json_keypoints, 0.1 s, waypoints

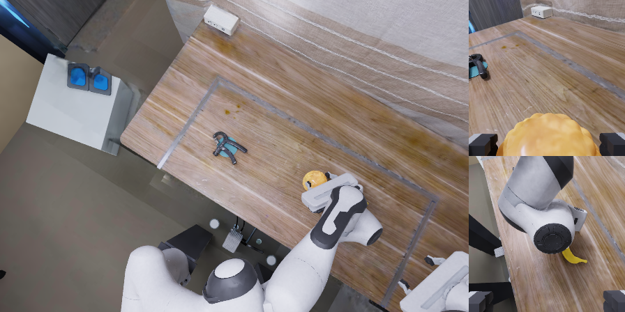R 435 -325 426, 12 35 -93, 93 -35 -1, 78. L 578 -64 124, 37 65 -66, 81 -57 -11, 72. Camera 356 156 1181, 13 9 -99, 51 -86 -1
{"right": {"points": [420.5, -366.9, 537.8, 389.6, -307.4, 426.9, 481.2, -342.1, 426.0]}, "left": {"points": [534.1, -142.4, 203.5, 615.5, -90.0, 118.9, 540.6, -37.6, 129.4]}}

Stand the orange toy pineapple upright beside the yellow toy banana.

{"right": {"points": [421.1, -367.4, 537.9, 390.1, -307.7, 427.2, 481.4, -342.4, 426.0]}, "left": {"points": [531.8, -141.2, 183.3, 618.0, -91.8, 100.1, 538.1, -35.8, 108.3]}}
